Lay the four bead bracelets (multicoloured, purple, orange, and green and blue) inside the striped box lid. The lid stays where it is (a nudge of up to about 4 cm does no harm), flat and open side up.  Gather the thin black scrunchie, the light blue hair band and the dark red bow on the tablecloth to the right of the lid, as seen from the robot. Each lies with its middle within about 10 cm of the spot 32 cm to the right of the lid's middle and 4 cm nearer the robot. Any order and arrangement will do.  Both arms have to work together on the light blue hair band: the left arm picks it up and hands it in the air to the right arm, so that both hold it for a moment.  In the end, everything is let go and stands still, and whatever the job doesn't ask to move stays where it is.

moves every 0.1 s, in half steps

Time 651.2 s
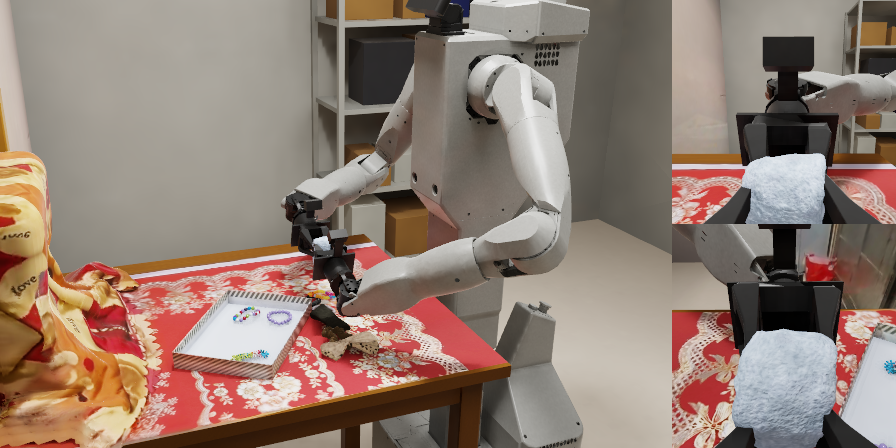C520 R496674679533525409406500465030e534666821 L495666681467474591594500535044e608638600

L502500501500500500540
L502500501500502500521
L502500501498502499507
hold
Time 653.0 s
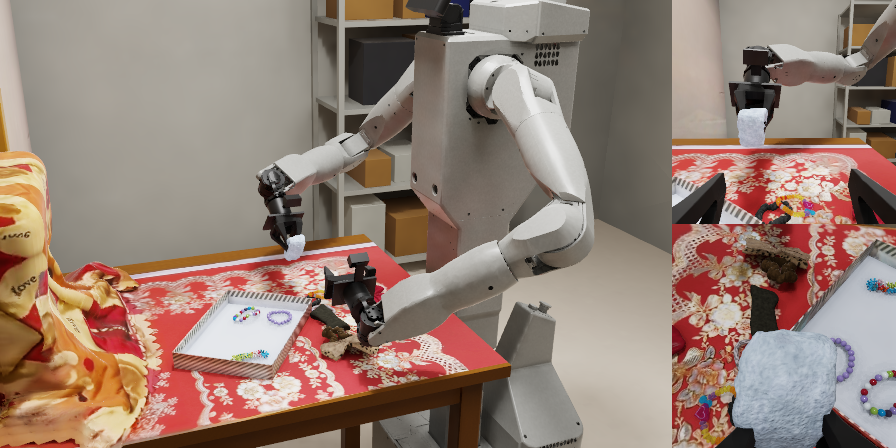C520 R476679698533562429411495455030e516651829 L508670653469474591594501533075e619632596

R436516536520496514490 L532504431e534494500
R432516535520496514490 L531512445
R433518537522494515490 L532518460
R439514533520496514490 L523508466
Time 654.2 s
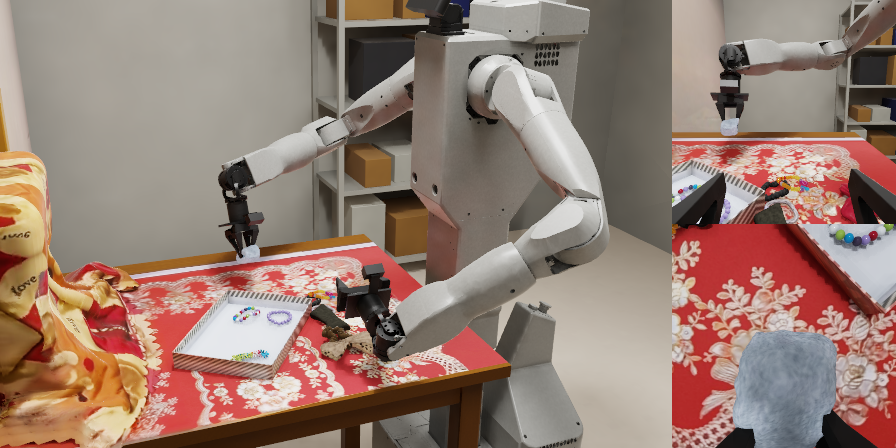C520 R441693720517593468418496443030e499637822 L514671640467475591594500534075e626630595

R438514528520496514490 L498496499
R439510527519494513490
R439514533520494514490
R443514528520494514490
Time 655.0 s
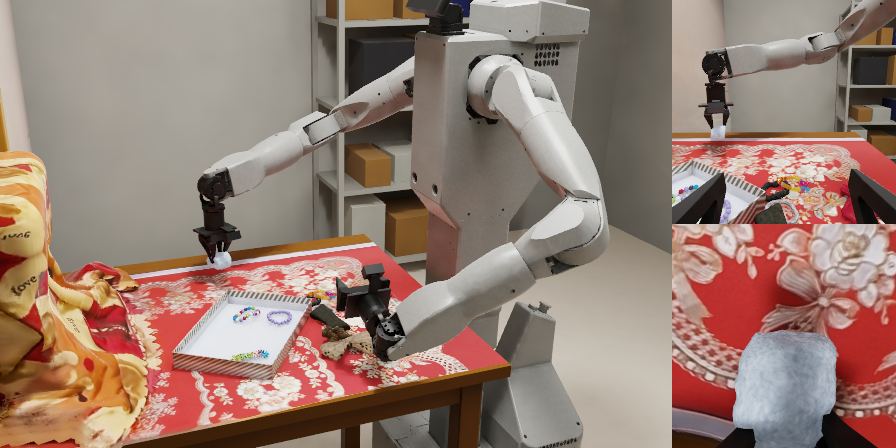C520 R420702733502600497423499436029e492632813 L514671640467475591594501534075e626631595

R478528507505498504490 Le505510508
R487532506
R494524504 L502506505
R498520499
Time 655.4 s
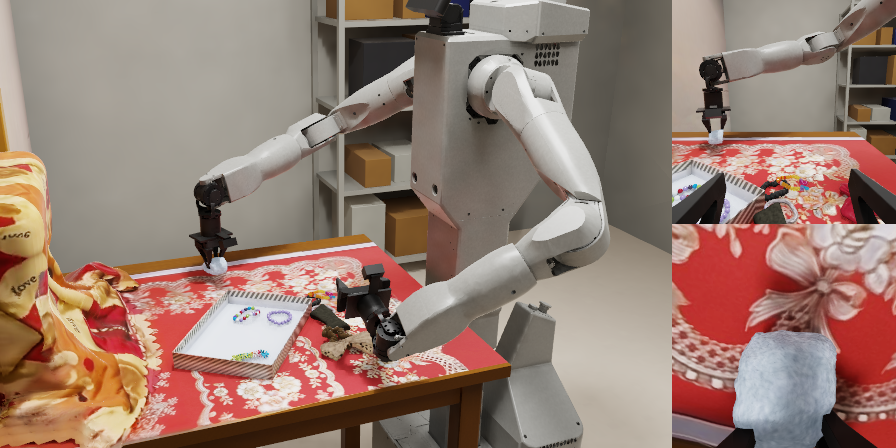C520 R417706734501600499423500436029e491632811 L514671640467475591594500534075e627632596

R500520500 L497496497
R501520498 L499498497
R503522499
R503520499
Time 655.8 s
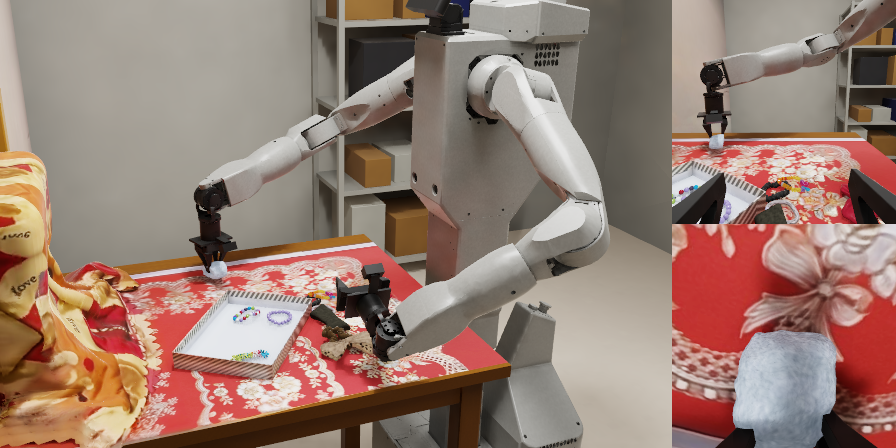C520 R417709734501600499423500436029e492633810 L514671640467474591594501535075e627632596

R503518499
R503516499
R502510501502498501540
R502506501502498501540
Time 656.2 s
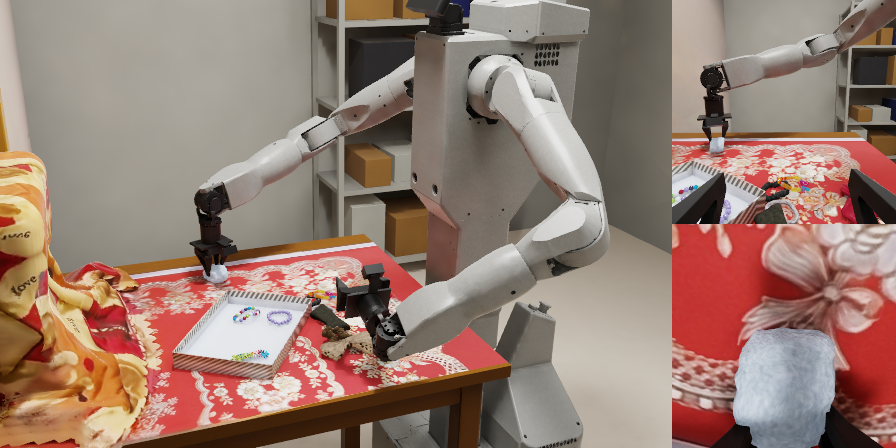C520 R417712734500600500423500436044e492634809 L514671640467474591594501534075e627632596

R501504498500500500538
R501502498500500500518
hold
hold
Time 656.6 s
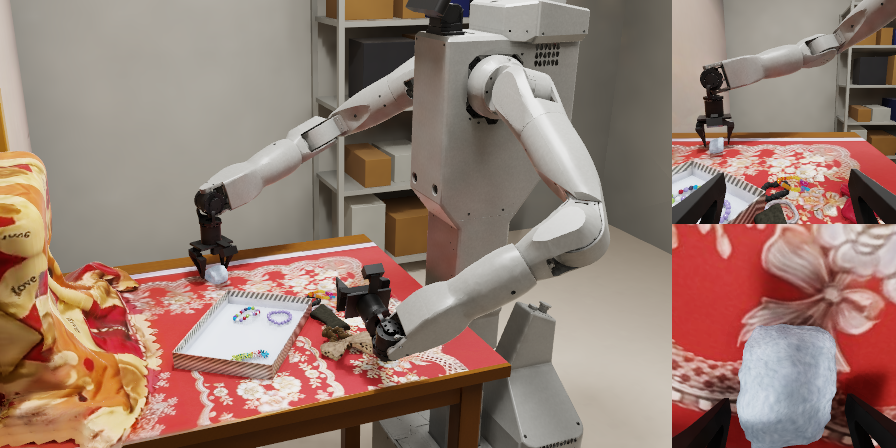C520 R417712734500600500423500436071e492634809 L514671640467474591594501534075e627632596

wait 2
R500464500500492500500
R500428500500486500500
R517402495499480502460
R525392490499476504460
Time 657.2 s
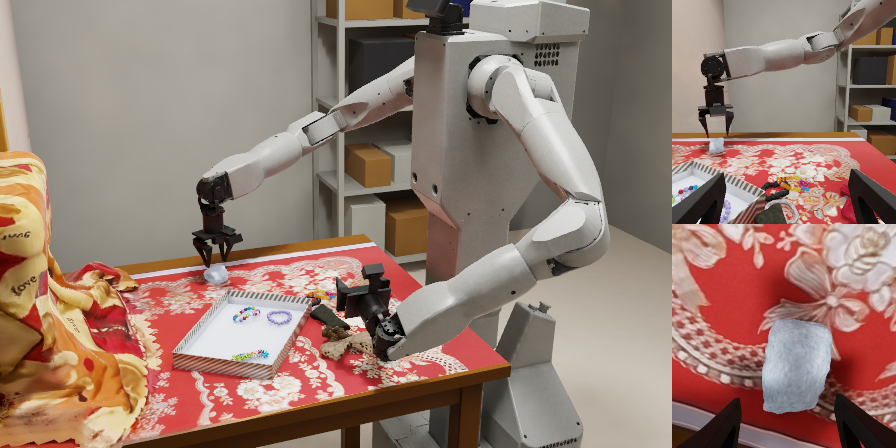C520 R420701733500600500431500428048e491631813 L514671640467474591594501534075e627632596

R549434488499478502466
R561480484499484502487
R574508485501486498500
R557516491501490496500
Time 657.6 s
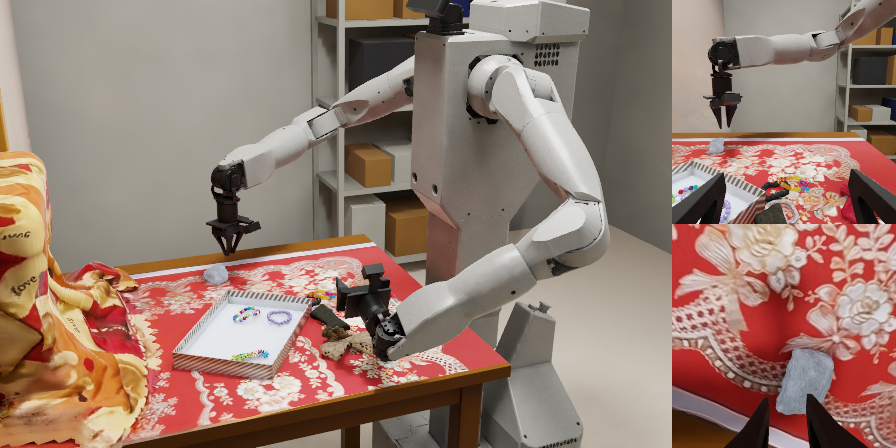C520 R432695729500600499441499419023e492629819 L514671640467474591594501534075e627632596

R550508491501490498500
R559502485500490500500
R567502486501488503500e505494521
R551504489500490500500e499490515
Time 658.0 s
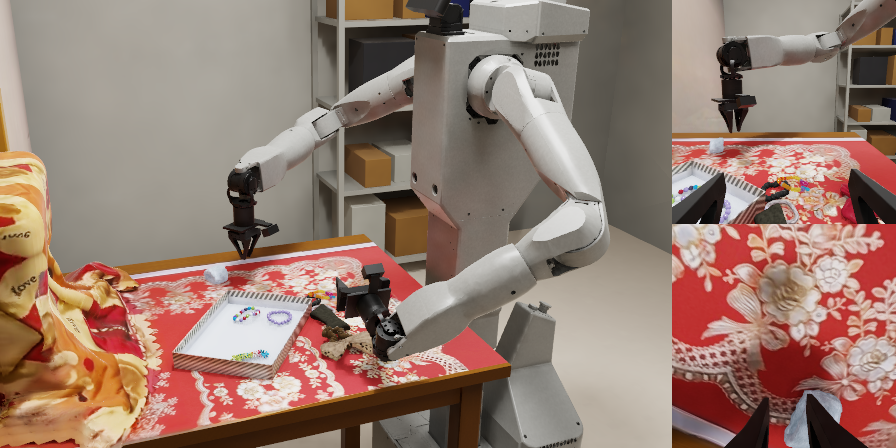C520 R442696726500600500446500416023e493630821 L514671640467474591594501534075e627632596

R548504490500490500500
R550496486499490502500
R561498484499488502500
R550502486501492498500
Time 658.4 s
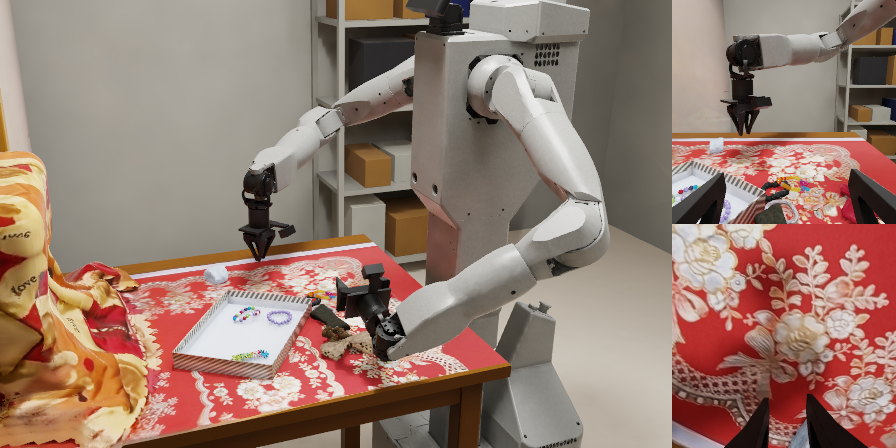C520 R454696723500600499454499411023e494630823 L514671640467474591594501534075e627632596

R554510488501492498500
R560506482500490500500
R572504479500486500500e500498500
R553502483501490498500e494492500
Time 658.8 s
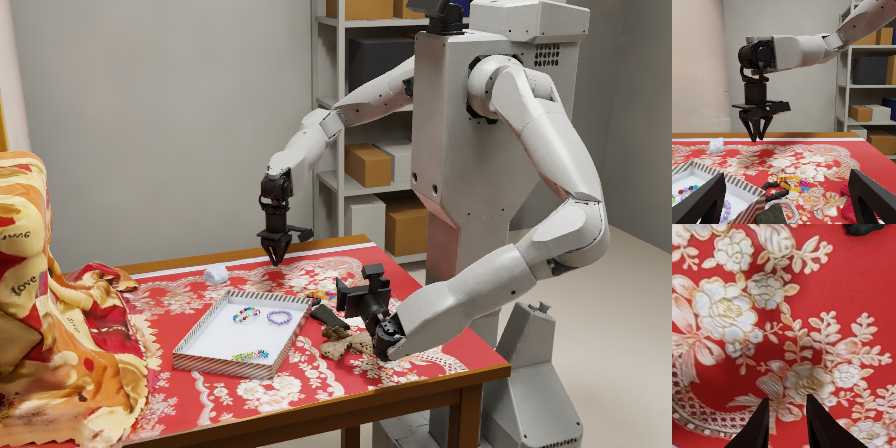C520 R466699720501600500461501408023e495631823 L514671640467474591594501534075e627632596

R548502486500490500500
R548494479499490502500
R564498477499486502500
R552502481500490500500
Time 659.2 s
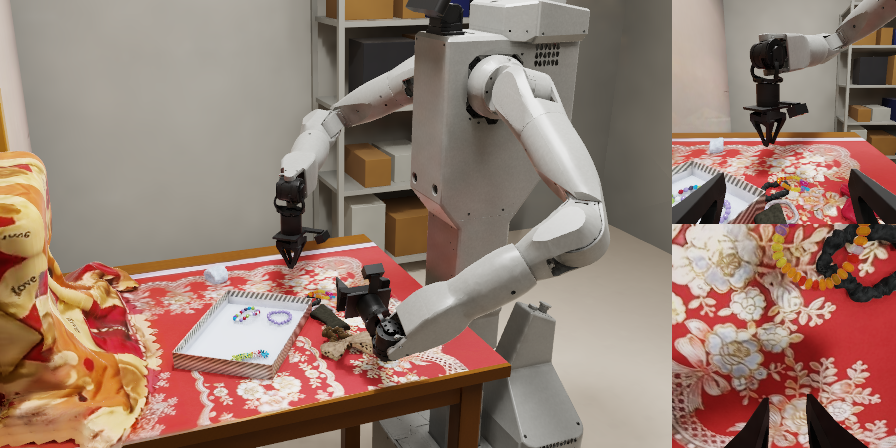C520 R476698716500600500468500405023e495631822 L514671640467474591594501534075e627632596

R551504483500490500500
R550502484500490500500
R550502484500490500500e495496492
R548502486501492498500e491494490
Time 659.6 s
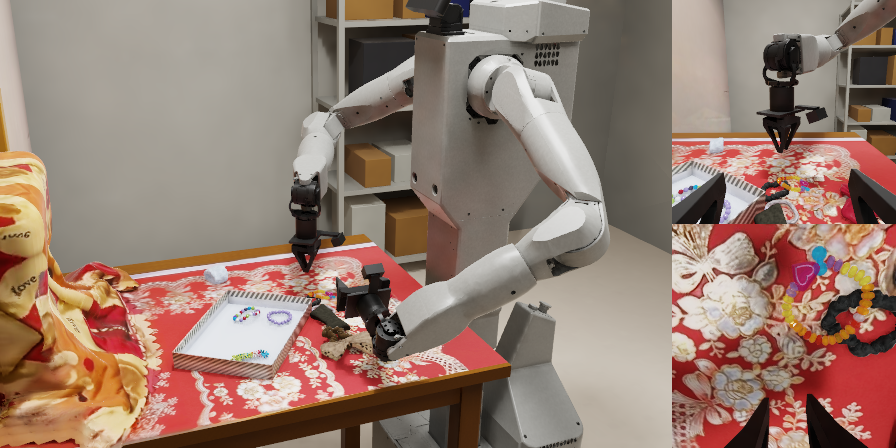C520 R486700714500600501474501403023e495633821 L514671640467474591594501534075e627632596

R532498488500494500500
R517492487
R516496491499496502500
R518500492
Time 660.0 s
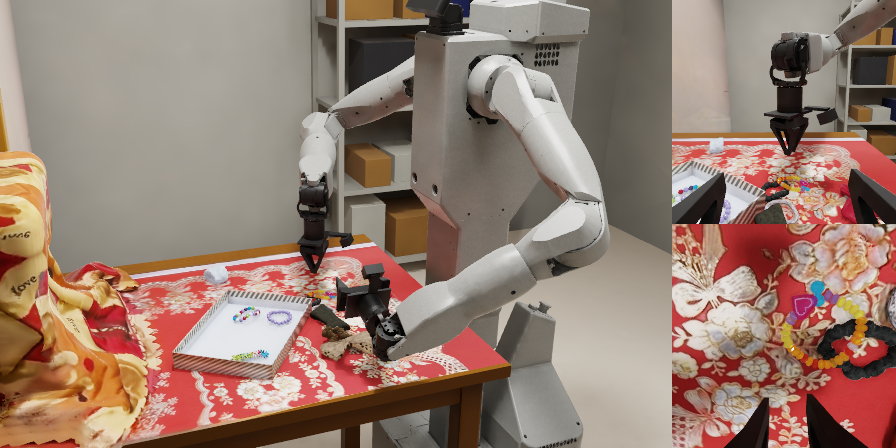C520 R490700712500600501477501403023e494633819 L514671640467474591594501534075e627632596

R517500494500496500500
R517500495e489488496
R515498495500498500500e487484495
R510496495500496500500
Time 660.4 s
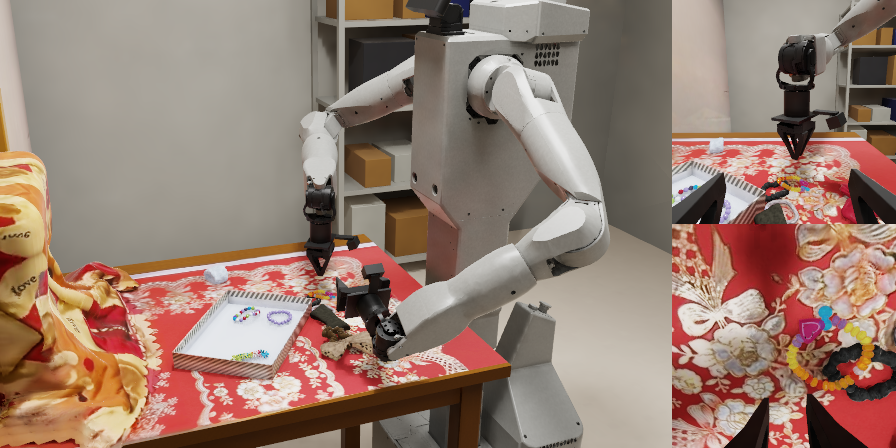C520 R494702712500600502479502402023e493632818 L514671640467474591594501534075e627632596

R503490492
R501494496
hold
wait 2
R498528499
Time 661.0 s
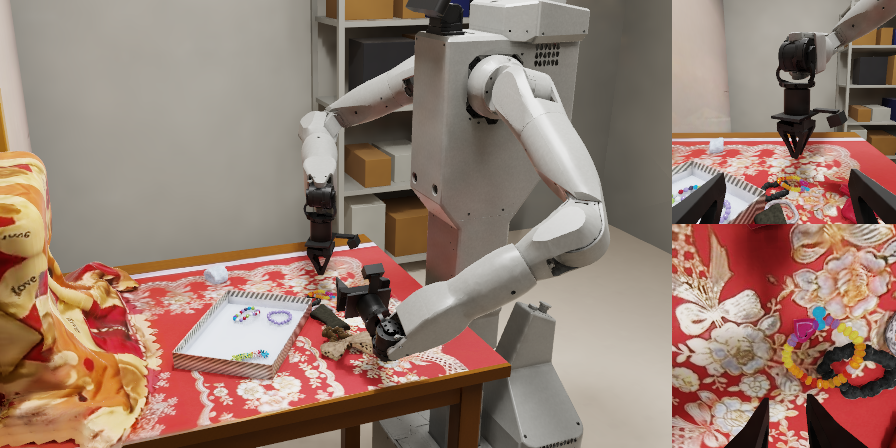C520 R494700711500600501480501402023e493631818 L514671640467474591594501534075e627632596

R497558501
R501552503
R507556509
R501556503
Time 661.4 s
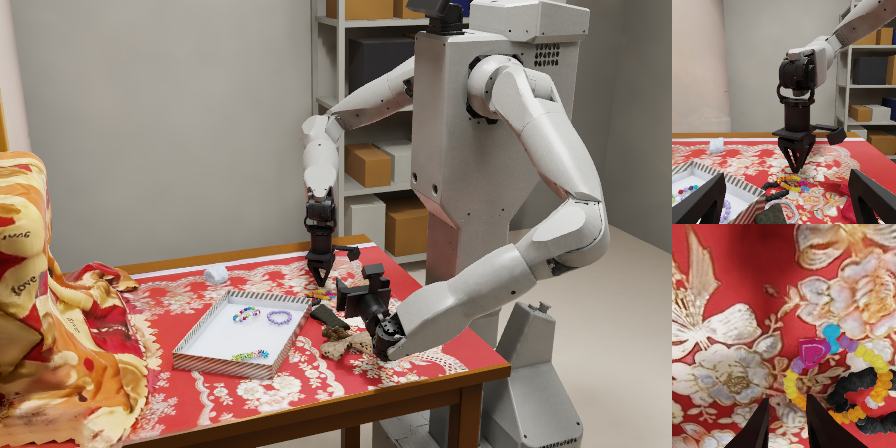C520 R495710711500600500480501402023e495635817 L514671640467474591594501534075e627632596

R501544498
R500530500
R503516503500500500477
R502506501500500500477
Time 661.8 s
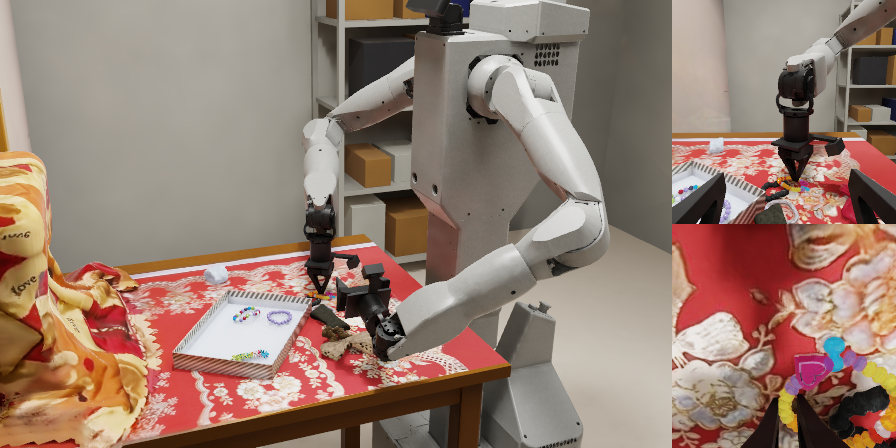C520 R494715711500600500479500402010e496636816 L514671640467474591594501534075e627632596

R502504501500500500489
R502502501500500500492
R502502501500500500492
R501502503500500500492
R501478503
R499454502
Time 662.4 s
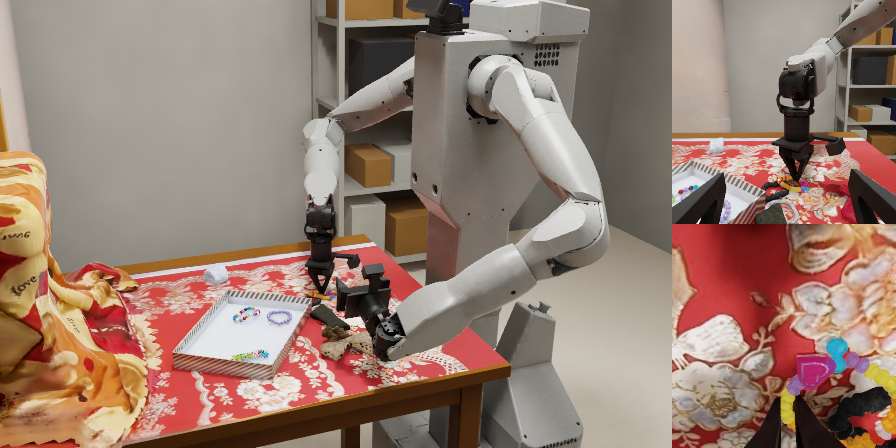C520 R495714711500600500480500402009e495636816 L514671640467474591594501534075e627632596

R495420492
R482396480
R481426482
R491470490
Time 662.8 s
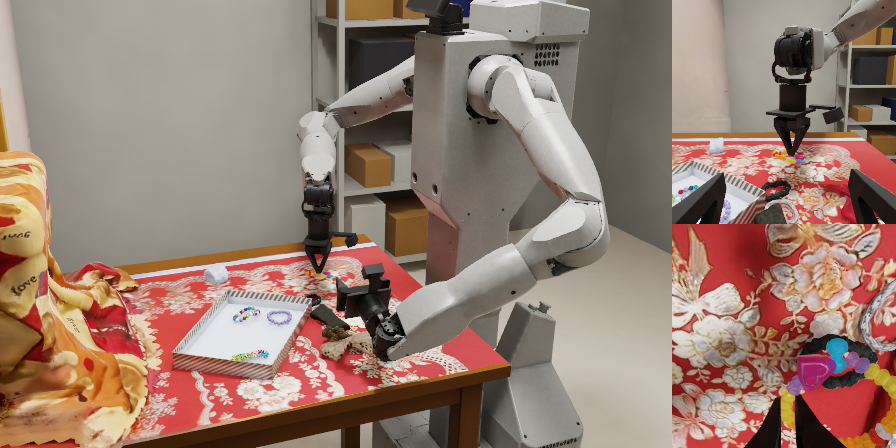C520 R493698707499600498481498402009e492631816 L514671640467474591594501534075e627632596

hold
R504508506
hold
hold
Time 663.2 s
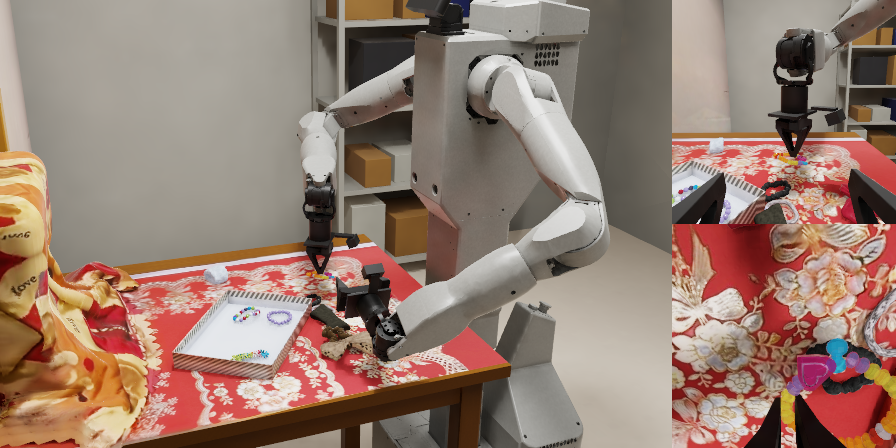C520 R494699708499600499481499402009e492631816 L514671640467474591594501534075e627632596

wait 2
R486498474
R470498448500498500492
R476496451
R478490443497494501492
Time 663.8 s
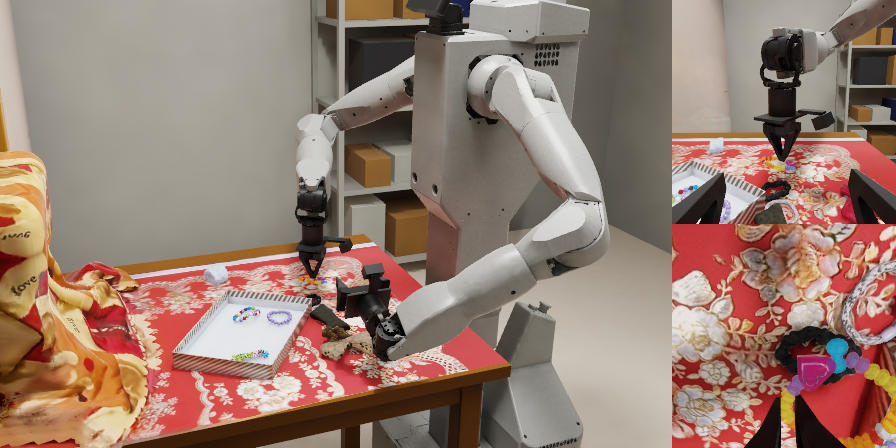C520 R489699702500600500480500402009e490632808 L514671640467474591594501534075e627632596

R475494442500494500492
R465498432e479488430
R466494426497494501492e478486428
R461490426497492501492
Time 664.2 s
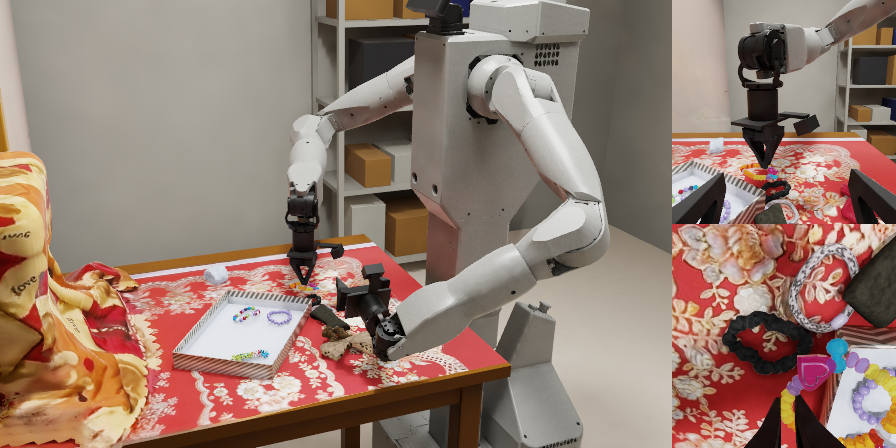C520 R483700691500600501483501401009e487631797 L514671640467474591594501534075e627632596

R464490429
R466494430499496502492
R468494426
R468494426500494500492
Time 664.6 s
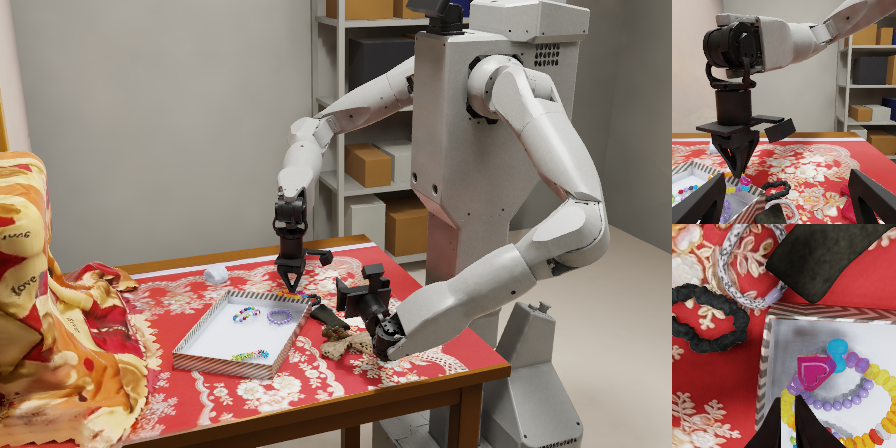C520 R476699678500600501486501401009e486630784 L514671640467474591594501534075e627632596

R468492426498494499492
R466492426497494501492
R467492428e497480427
R469498429500496500492e503482422
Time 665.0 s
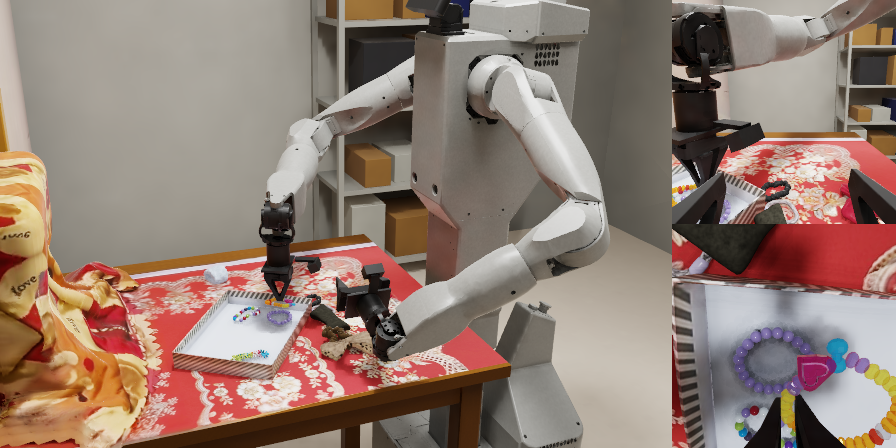C520 R469699665500600501488501401009e487628771 L514671640467474591594501534075e627632596

R465500427500494500492
R469504429499494502492
R483522449
R495536468
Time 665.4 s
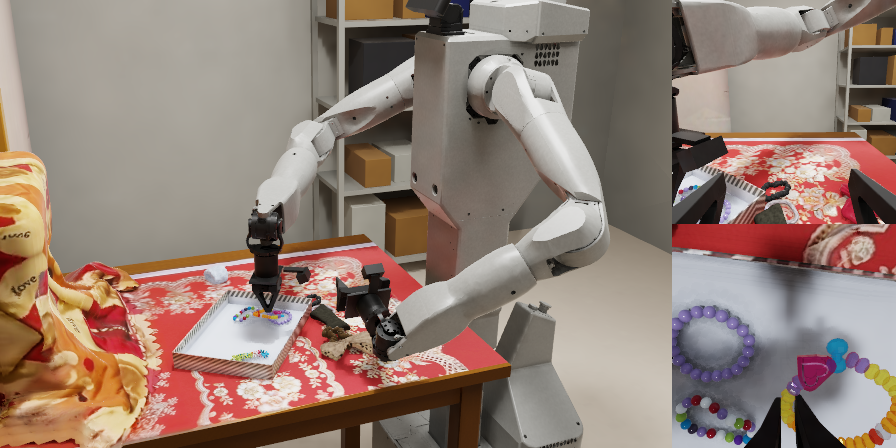C520 R464701655500600500490500400009e489626758 L514671640467474591594501534075e627632596

R497540484
R498538495
R500528496
R501520496
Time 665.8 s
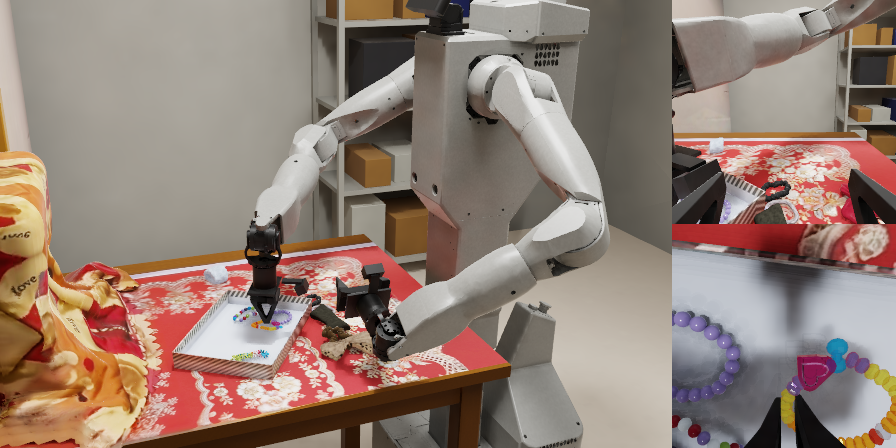C520 R462708653500600501490501400009e491629754 L514671640467474591594501534075e627632596

R505516493
R504516495
R503518497
R503518499
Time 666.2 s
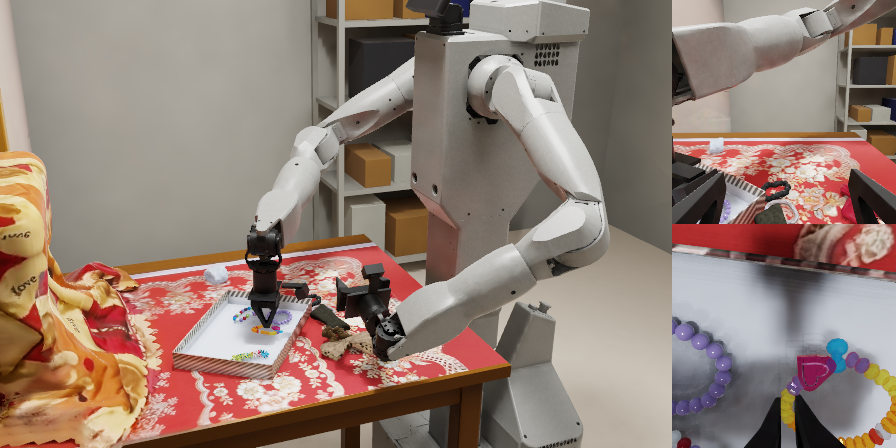C520 R463711653500600500490500400009e492629753 L514671640467474591594501534075e627632596

R503516499
R503512497
R503506497500498500515
R503502497498498499515
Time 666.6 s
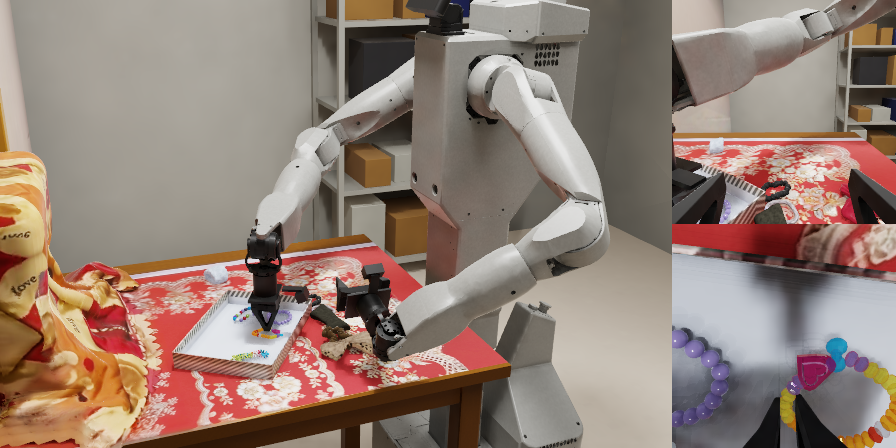C520 R463712653500600500490500400015e493630753 L514671640467474591594501534075e627632596

R503500497498498499513
hold
hold
hold
R501464503500490500500
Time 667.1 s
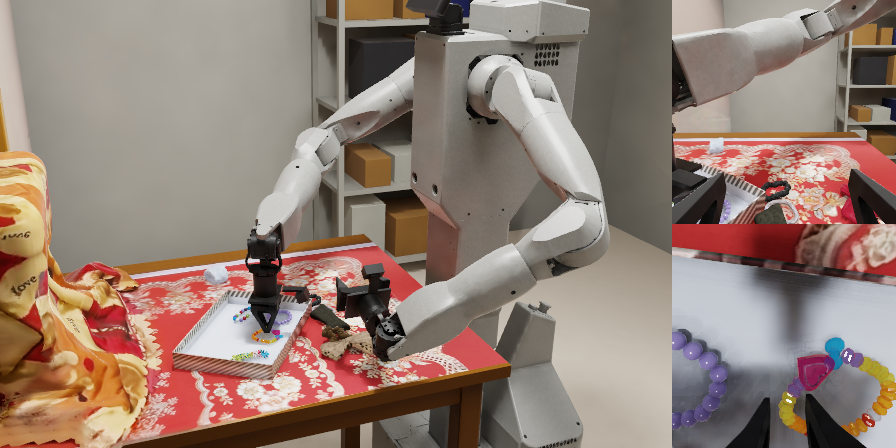C520 R463713653500600500491500400022e493630753 L514671640467474591594501534075e627632596

R502426505500480500500
R507424526499474502506
R507436545497476503506
R514458565500478500500
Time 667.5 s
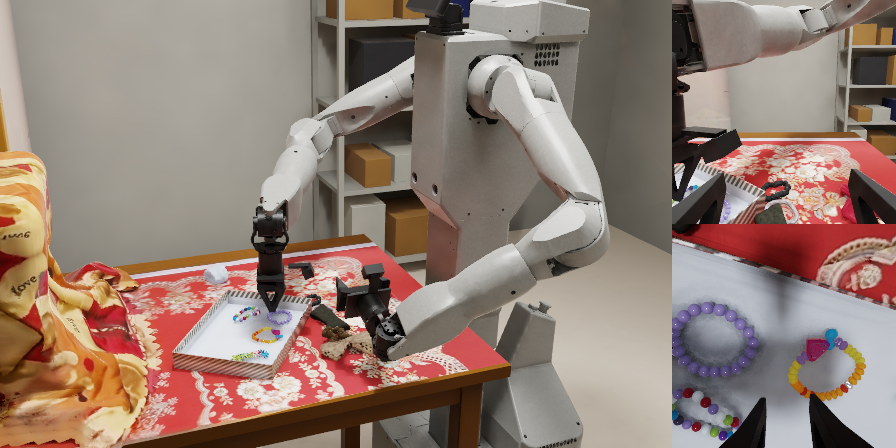C520 R466699657499600498509498400027e487625762 L514671640467474591594501534075e627632596

R520486578503480499500
R525498575502482501500
R528502574502484501500
R519500552500488500500e498512557
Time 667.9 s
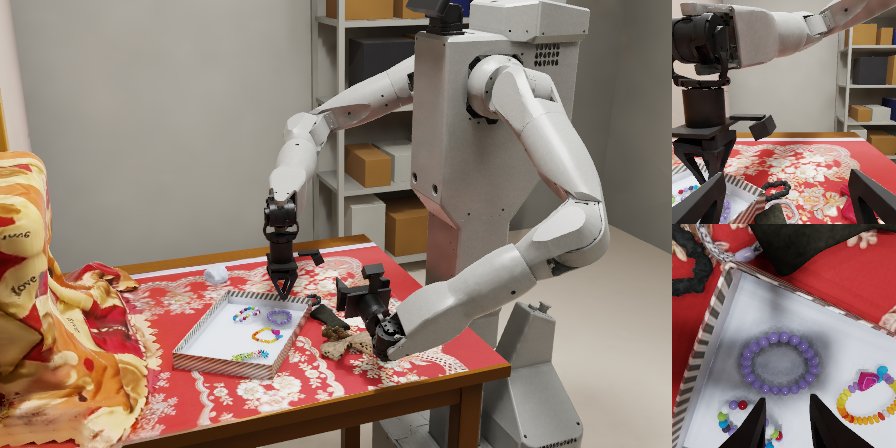C520 R472698670500600500522500402027e484625777 L514671640467474591594501534075e627632596

R519502554500488500500e502514558
R531506560500486500500
R535504573500482500500
R520504556500488500500
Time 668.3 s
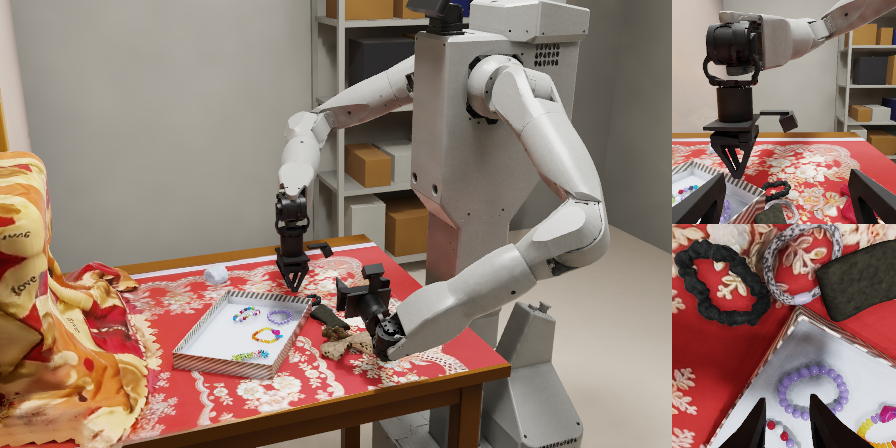C520 R478699682500600500532500405027e484626788 L514671640467474591594501534075e627632596

R518502556500490500500
R522502555500488500500
R527500555500486500500e512510555
R519504552503488499500e514514550
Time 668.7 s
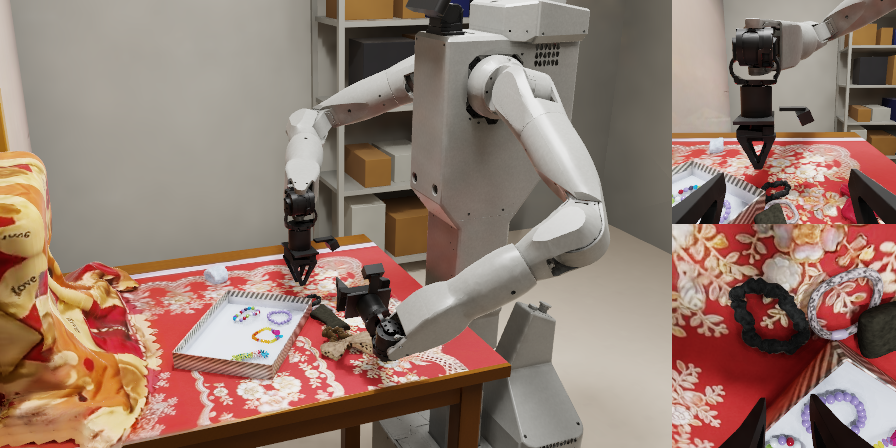C520 R482699691500600499540499408027e485626798 L514671640467474591594501534075e627632596

R517508536501492498500
R512504526
R509498522500496500500
R509498521500494500500
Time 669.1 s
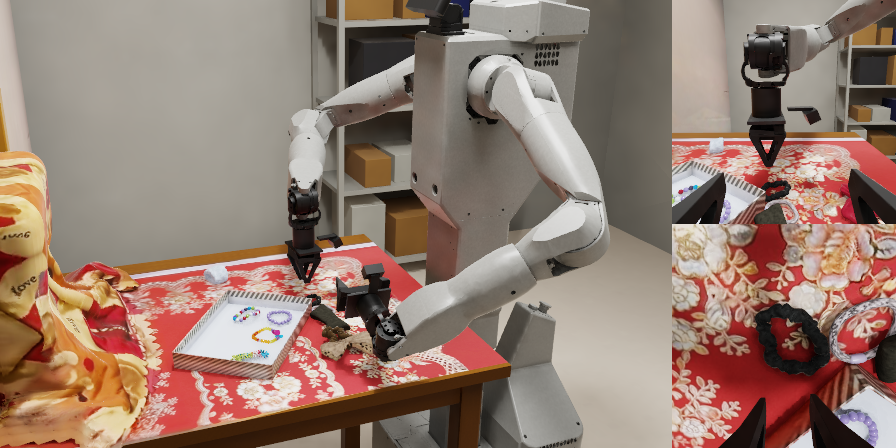C520 R484699696500600500543500410027e486627802 L514671640467474591594501534075e627632596

R506498519
R504500518500496500500
R505502517e508510518
R505502515500496500500e511512517
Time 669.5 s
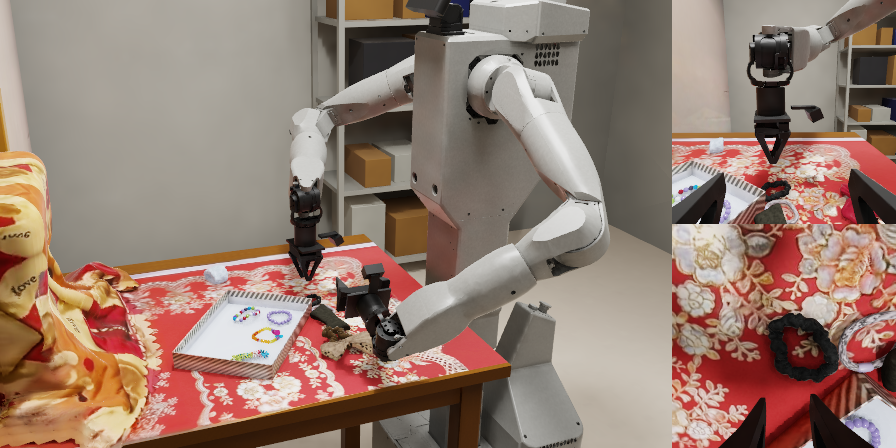C520 R485699699500600500546500411027e487627806 L514671640467474591594501534075e627632596

R510504514
R505500510
R500500504
hold
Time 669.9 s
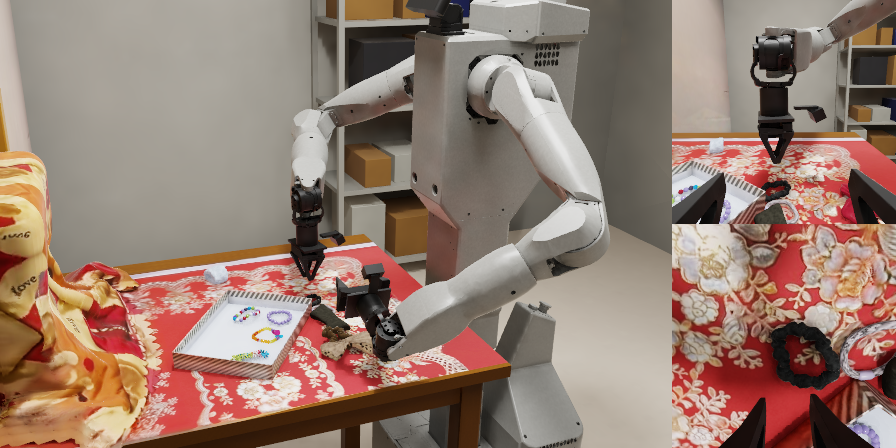C520 R486700700501600499547499412027e488628807 L514671640467474591594501534075e627632596

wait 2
R499522504499496502500
R500544504499492502500
R506558507501492498500
R504560508503494499500
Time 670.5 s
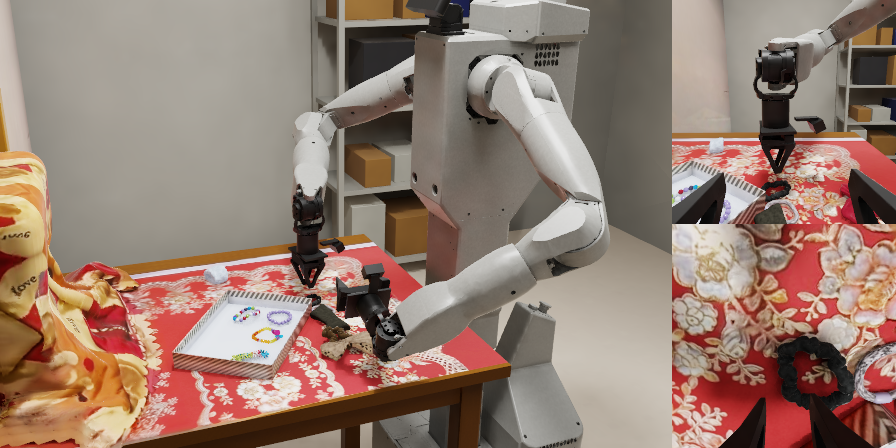C520 R486706701499600499550500414027e489630808 L514671640467474591594501534075e627632596

R503548499e520532492
R504542495e520532492
R508534496
R506526500
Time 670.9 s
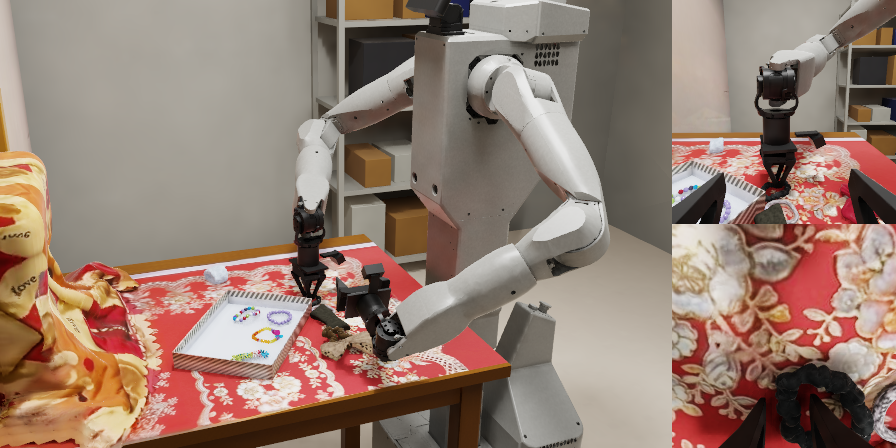C520 R486714701499600500552500414027e492635807 L514671640467474591594501534075e627632596

R501510498501500498473
R499504497500500500473
R502502494498500499485
R505502493498500499493
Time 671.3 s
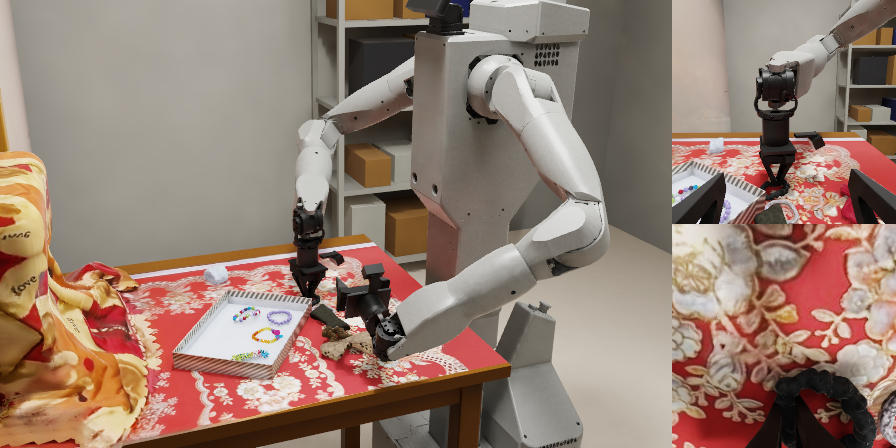C520 R485715702499600501552501414008e492635807 L514671640467474591594501534075e627632596

R504502495498500499493
R504502495498500499493
R504478495
R504452495
R489420500
R472394500
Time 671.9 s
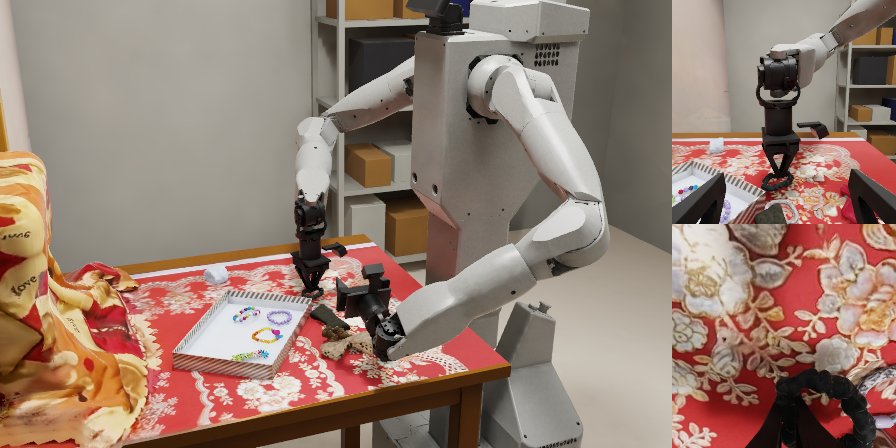C520 R487706701501600500553500415008e491633808 L514671640467474591594501534075e627632596

R468426501
R480470503
R500500504
R508508507
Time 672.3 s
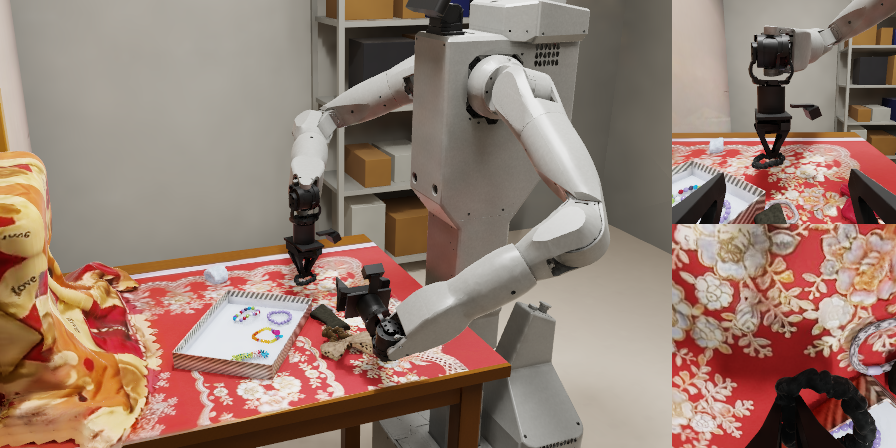C520 R483699701499600499552500415008e489629809 L514671640467474591594501534075e627632596

hold
hold
hold
R469498508500502500493
R441498515500504500493
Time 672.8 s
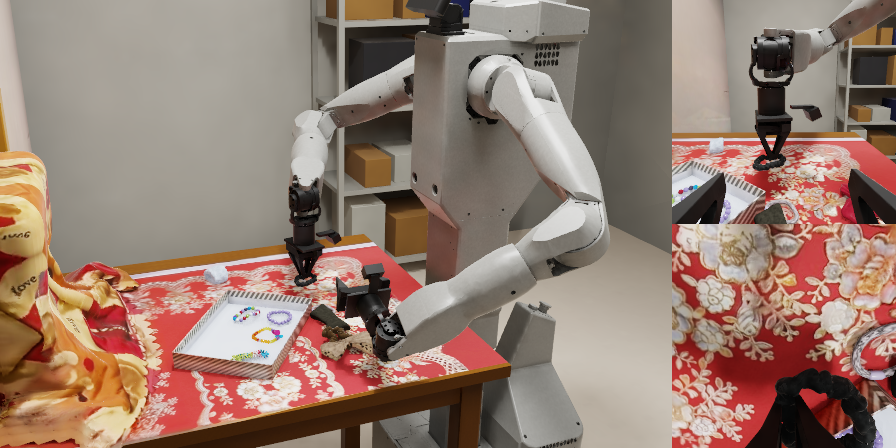C520 R482700702500600500552500415008e489629809 L514671640467474591594501534075e627632596

R443498515
R436494517502508501493
R434496518500506500493
R427496518498506499493
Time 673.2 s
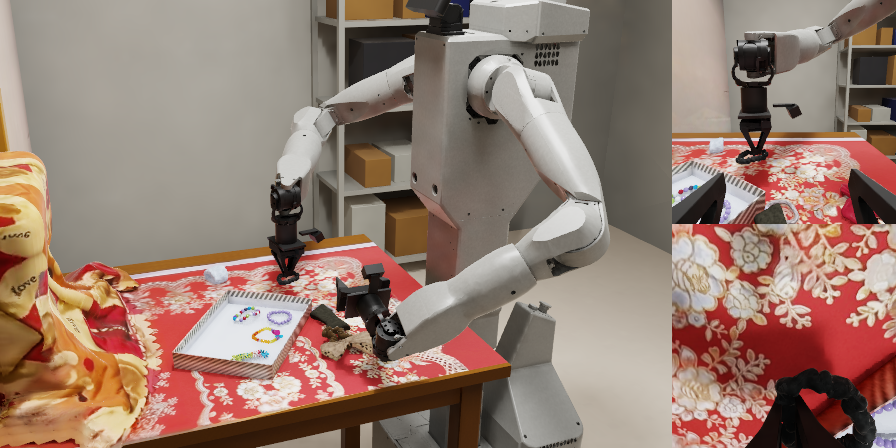C520 R470699705500600500549500413008e487627810 L514671640467474591594501534075e627632596

R448496513
R447496517502506501493
R439498516500506500493e485476499
R426496515e484472496
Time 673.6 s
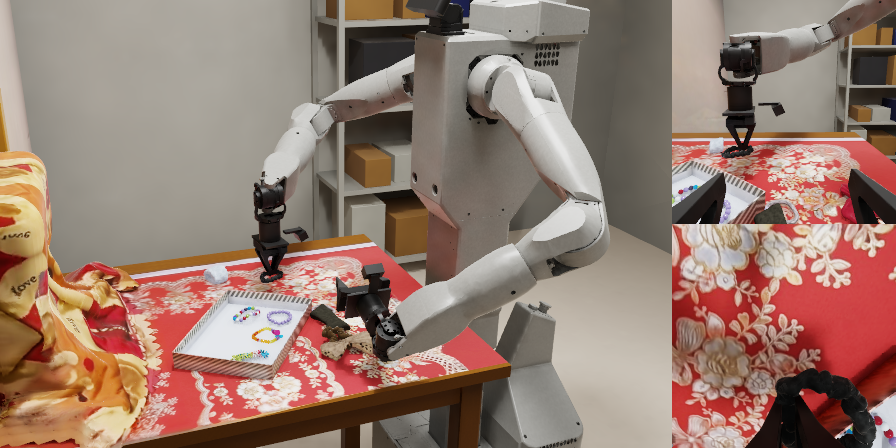C520 R461699707500600500546499411008e486624811 L514671640467474591594501534075e627632596

R444492513
R446490512501506503493
R440494512500506500493
R428498516500506500493
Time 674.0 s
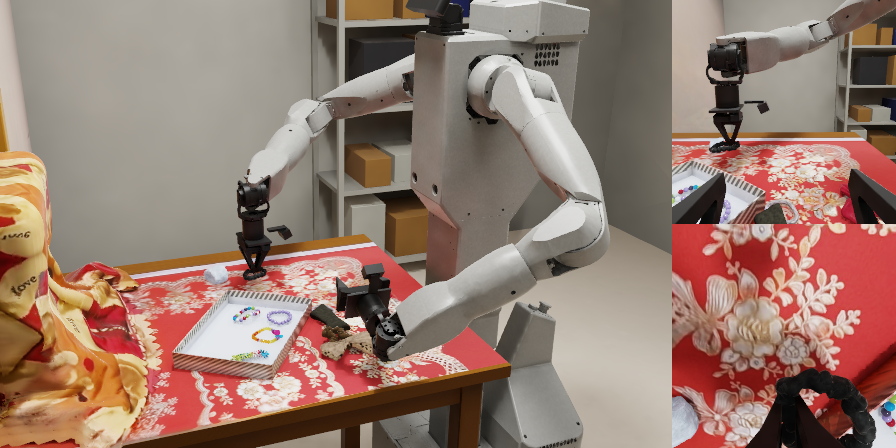C520 R448699711500600500543500410008e484621810 L514671640467474591594501534075e627632596

R448496513e486474493
R452496510500504500493e484472490
R439498509500504500493
R424502510499506502493
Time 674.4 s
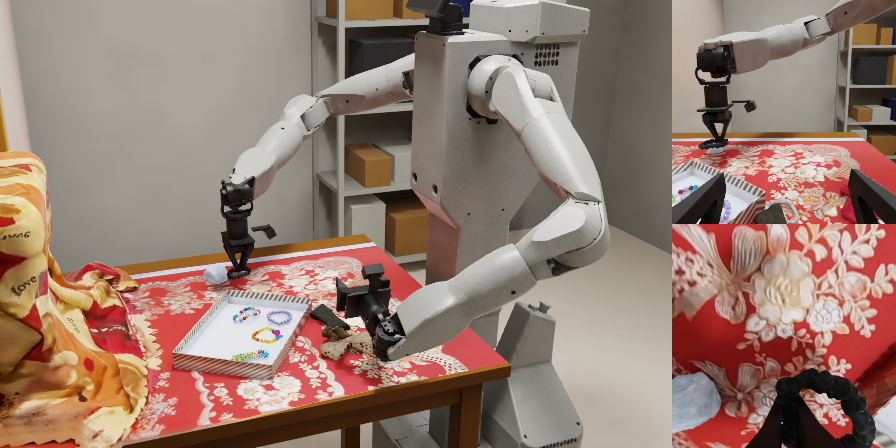C520 R437700713500600500540500408008e482618808 L514671640467474591594501534075e627632596

R445526512
R470540506500504500493
R492544499e499506480
R501542498e498504482
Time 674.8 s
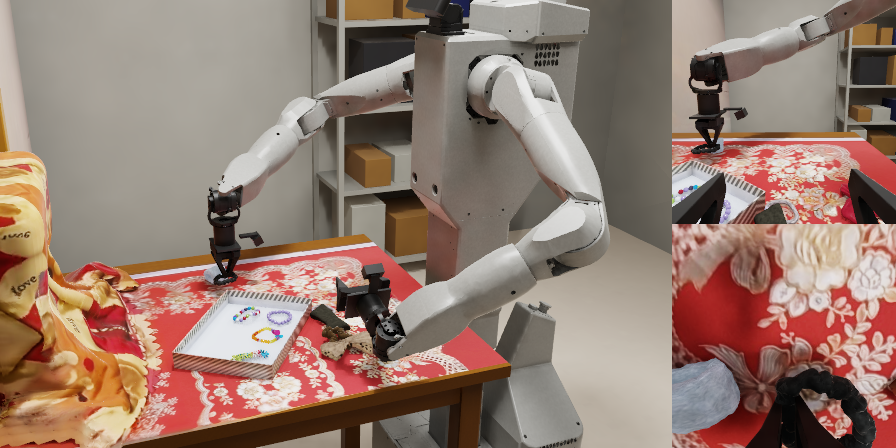C520 R430707716500600500537500407008e482619804 L514671640467474591594501534075e627632596

R496526499
R494514493
R492512497
R498516499
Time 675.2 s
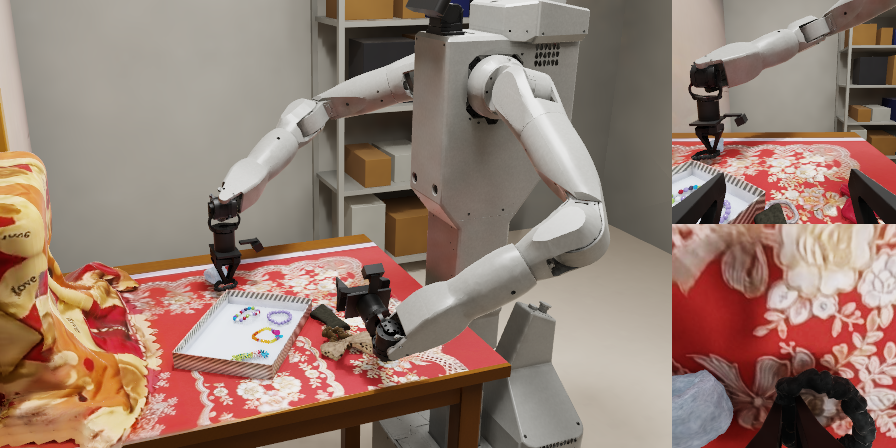C520 R429710715500600500538500407008e482620803 L514671640467474591594501534075e627632596

R503518499
R503518499
R503518499
R500512500
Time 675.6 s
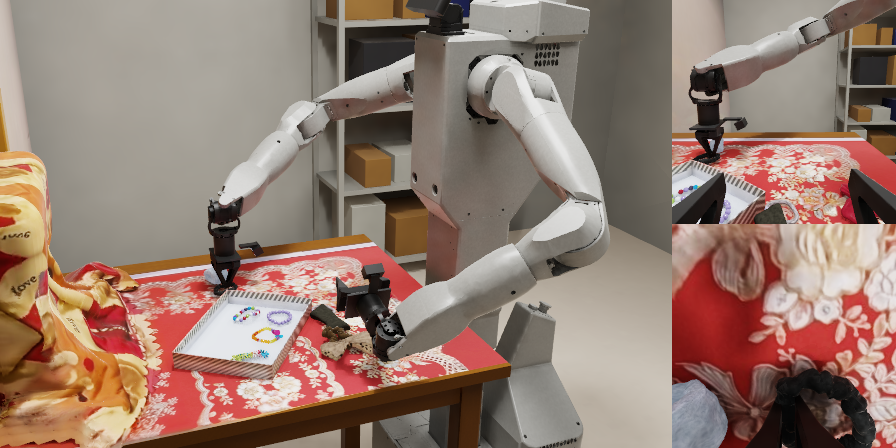C520 R429713715500600500537500407008e483621802 L514671640467474591594501534075e627632596

R503508499500500500517
R503504499500500500517
R500504500500500500514
R500502500
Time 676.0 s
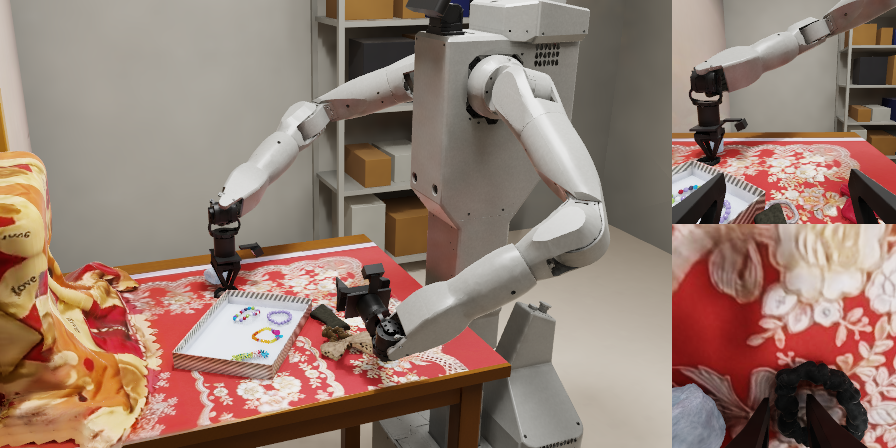C520 R429713715500600500537500407023e483621801 L514671640467474591594501534075e627632596

hold
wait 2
R503468499500492500500
R503432499500484500500
R522410493499476502540
